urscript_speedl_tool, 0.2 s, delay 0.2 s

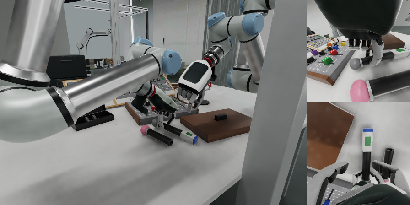R 172 250 688, -13 99 11, -66 0 -75, 46, tips 29 101 208, 30 160 208, 11 102 144, -14 105 142, -31 108 141. L 58 366 747, -2 100 2, 65 0 76, 30, tips -29 97 211, -32 141 212, -14 98 148, 10 103 143, 26 109 141. Camera 398, 0 31 95, 100 0 0

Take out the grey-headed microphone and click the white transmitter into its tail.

speedl(in_tool([0.000, 0.000, 0.000, 0.00, 0.00, 0.00]), a=5) # right
rq_move(109) # right
set_thumb([0.000, 0.000, 0.000]) # right
set_index([0.000, 0.000, 0.000]) # right
set_middle([0.000, 0.000, 0.000]) # right
set_ring([0.000, 0.000, 0.000]) # right
set_little([0.000, 0.000, 0.000]) # right
speedl(in_tool([0.002, -0.001, 0.002, 0.00, 0.00, 0.00]), a=5) # left
rq_move(255) # left
set_thumb([0.000, 0.000, 0.000]) # left
set_index([0.000, 0.000, 0.000]) # left
set_middle([0.000, 0.000, 0.000]) # left
set_ring([0.000, 0.000, 0.000]) # left
set_little([0.000, 0.000, 0.000]) # left
